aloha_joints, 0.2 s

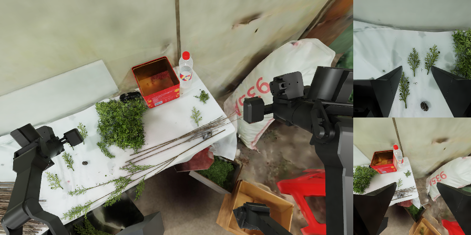R joints -22 75 92 -61 -15 -14, 330 -315 339, 74 -2 -67, -3 -100 0, 86. L joints 22 116 85 -26 4 7, 477 402 82, 54 13 -83, 23 -97 0, 62. Camera 149 -3 769, 40 -11 -91, -28 -96 0
[0.377, 2.018, 1.478, -0.448, 0.078, 0.116, 0.72, -0.387, 1.317, 1.604, -1.061, -0.265, -0.240, 1.00]

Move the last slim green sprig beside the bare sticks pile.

[0.337, 2.026, 1.488, -0.451, 0.059, 0.087, 0.73, -0.387, 1.317, 1.604, -1.060, -0.265, -0.240, 1.00]
